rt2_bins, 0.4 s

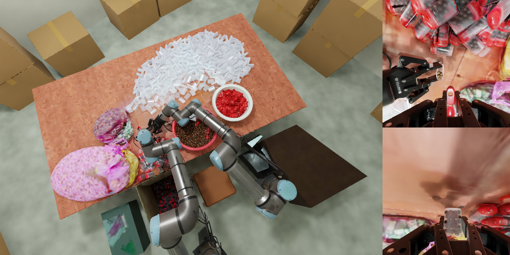R 899 101 35, 3 82 -57, -100 3 -1, 37. L 896 137 133, 44 0 -90, -2 100 0, 17. Camera 419 96 1349, 22 -19 -96, -66 -75 0

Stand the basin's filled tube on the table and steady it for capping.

0 128 128 128 128 128 128 221 128 129 128 128 128 127 255
